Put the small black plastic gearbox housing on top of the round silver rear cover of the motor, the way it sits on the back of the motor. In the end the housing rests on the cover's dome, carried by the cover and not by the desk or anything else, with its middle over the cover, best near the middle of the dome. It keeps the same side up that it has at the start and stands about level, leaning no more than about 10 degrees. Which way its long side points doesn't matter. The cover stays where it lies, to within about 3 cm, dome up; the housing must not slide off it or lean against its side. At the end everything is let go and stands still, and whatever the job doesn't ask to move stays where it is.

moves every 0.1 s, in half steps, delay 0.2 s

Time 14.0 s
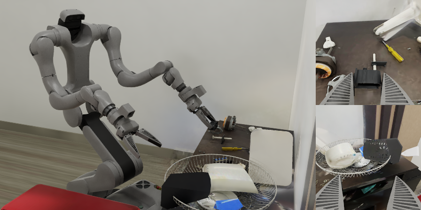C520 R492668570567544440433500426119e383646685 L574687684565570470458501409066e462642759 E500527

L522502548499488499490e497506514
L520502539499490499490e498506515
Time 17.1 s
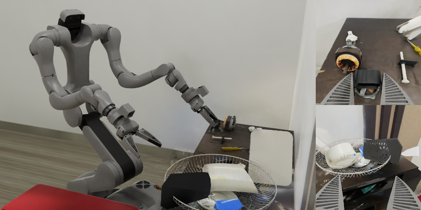C520 R492668570567544440433500426119e383646685 L581692702568570477468500405066e460645766 E500527

L497504500
hold
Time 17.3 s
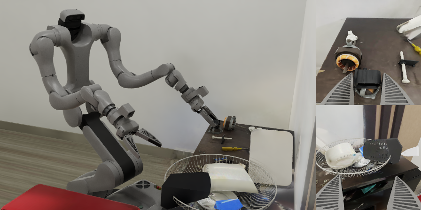C520 R492668570567544440433500426119e383646685 L581693702568570477468500405066e460645766 E500527

hold
L500500500
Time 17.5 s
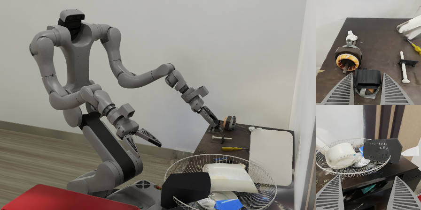C520 R492668570567544440433500426119e383646685 L581693702568570477468500405066e460645766 E500527

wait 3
L500500500500500500517
L499500501500500500517
L499500501500500500514
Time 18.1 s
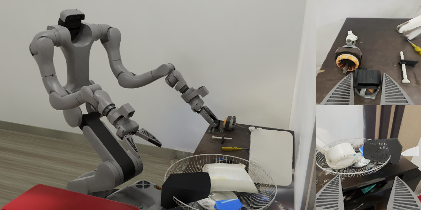C520 R492668570567544440433500426119e383646685 L581693702568570477468500405067e460645766 E500527

hold
hold
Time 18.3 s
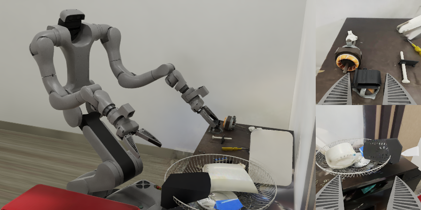C520 R492668570567544440433500426119e383646685 L581693702568570477468500405080e460645766 E500527

hold
hold
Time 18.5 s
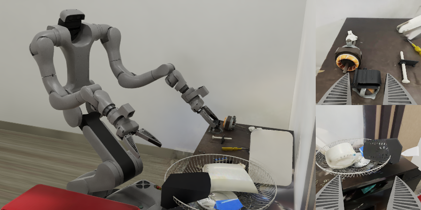C520 R492668570567544440433500426119e383646685 L581693702568570477468500405081e460645766 E500527

L483480505
L467460511
L456434514497498494500
L470454509497498494500
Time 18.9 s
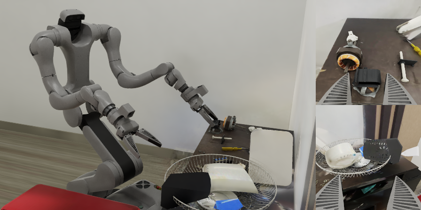C520 R492668570567544440433500426119e383646685 L579690703568570477468500405081e459646766 E500527

L486484505503500503500
L475460512504502504500
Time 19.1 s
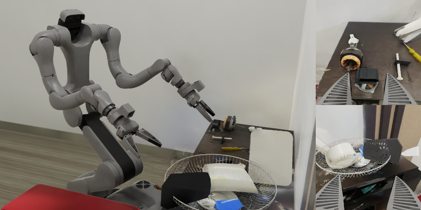C520 R492668570567544440433500426119e383646685 L576684704569568477469499405081e457647766 E500527

L478460512504502504500e579478601
L480470502502502509500e587474604
